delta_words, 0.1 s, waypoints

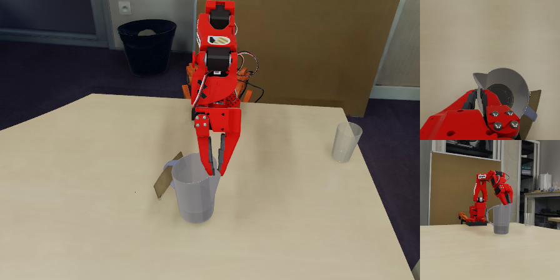R 6 373 398, 0 86 -52, -100 0 2, 3. Camera 483, 2 63 78, 100 -3 0

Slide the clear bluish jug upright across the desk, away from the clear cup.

R left 80 up 10 away 20 cw 17 close 3
